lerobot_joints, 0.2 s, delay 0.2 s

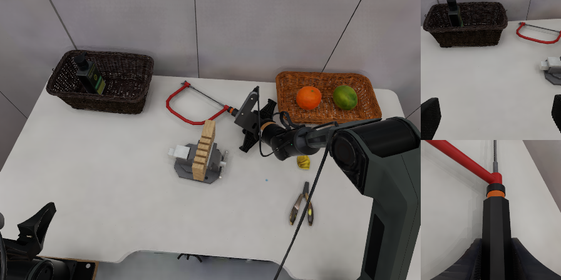R joints 20 126 -59 -7 -27 -43, 469 -106 29, 72 36 -60, 70 -44 57, 24. L joints -2 -1 -29 -3 66 2, 100 293 268, 86 -8 -50, -8 -100 2, 99. Camera -1 -30 699, 50 4 -86, 8 -100 0
{"right_j1.pos": 20.0, "right_j2.pos": 126.1, "right_j3.pos": -58.9, "right_j4.pos": -6.9, "right_j5.pos": -27.5, "right_j6.pos": -43.1, "right_grip.pos": 24, "left_j1.pos": -2.1, "left_j2.pos": -1.0, "left_j3.pos": -29.4, "left_j4.pos": -2.7, "left_j5.pos": 65.9, "left_j6.pos": 1.5, "left_grip.pos": 99}

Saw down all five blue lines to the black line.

{"right_j1.pos": 20.0, "right_j2.pos": 126.1, "right_j3.pos": -59.1, "right_j4.pos": -7.2, "right_j5.pos": -27.6, "right_j6.pos": -43.2, "right_grip.pos": 0, "left_j1.pos": -2.1, "left_j2.pos": -1.0, "left_j3.pos": -28.7, "left_j4.pos": -3.5, "left_j5.pos": 64.7, "left_j6.pos": 1.1, "left_grip.pos": 100}
